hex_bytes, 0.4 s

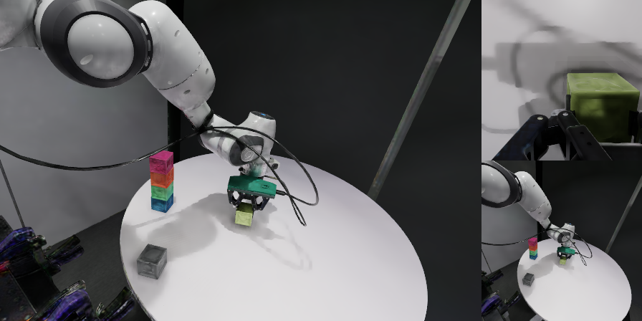R 84 538 649, -1 100 -1, -99 -1 16, 49. Camera 573, 6 46 88, 99 -13 0

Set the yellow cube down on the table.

800803803800800800E70
